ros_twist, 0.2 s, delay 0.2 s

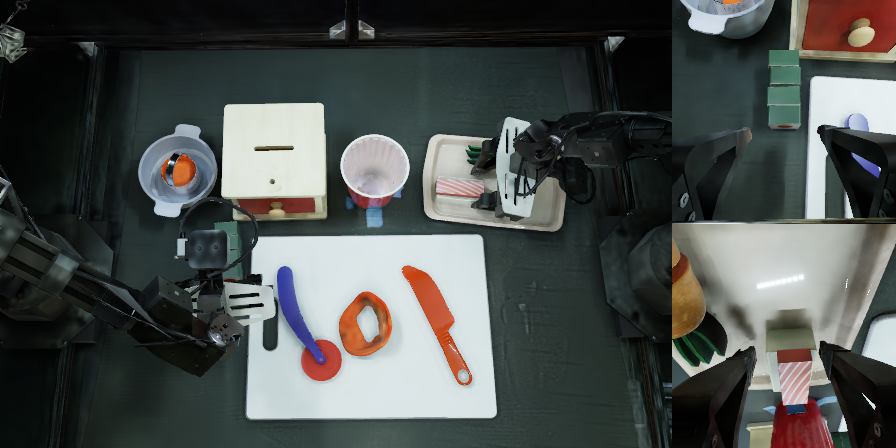R 143 -194 24, 4 29 -96, -99 13 0, 49. L -14 191 63, 60 5 -80, 7 -100 0, 58. Camera -238 29 991, 32 0 -95, -1 -100 0

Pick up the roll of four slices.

right_twist: {linear: {x: -0.038, y: 0.024, z: 0.149}, angular: {x: 0.33, y: -0.25, z: 0.18}}
right_gripper: {position: 0.048}
left_twist: {linear: {x: 0.056, y: 0.002, z: -0.074}, angular: {x: 0.00, y: 0.00, z: 0.00}}
left_gripper: {position: 0.060}
